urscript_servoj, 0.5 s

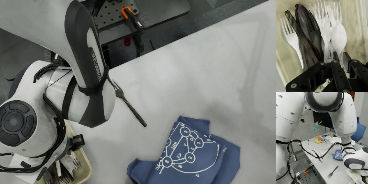R joints -12 35 -10 -132 20 165 -33, 450 -219 36, -1 -1 -100, 10 99 -2, 15. Camera 628 -82 808, -31 14 -94, 41 91 0
servoj([-0.2085, 0.6036, -0.1807, -2.3040, 0.3414, 2.8873, -0.5766])
rq_move(212)

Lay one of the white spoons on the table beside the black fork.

servoj([-0.2297, 0.6157, -0.1629, -2.2883, 0.3621, 2.8880, -0.6098])
rq_move(210)
